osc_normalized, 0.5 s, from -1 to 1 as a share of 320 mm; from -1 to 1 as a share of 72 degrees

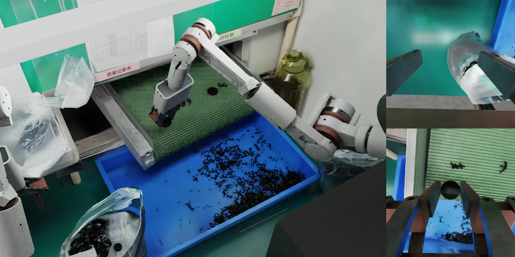R 629 7 231, 36 1 -93, 18 -98 6, 31. L 473 407 293, 0 -2 -100, 2 -100 2, 78. Camera -44 300 1014, 58 -33 -75, -49 -87 0

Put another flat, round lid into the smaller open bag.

[-0.100, -0.378, 0.134, -0.055, -0.045, -0.203, 0.47, 0.000, 0.000, 0.000, 0.000, 0.000, 0.000, -1.00]
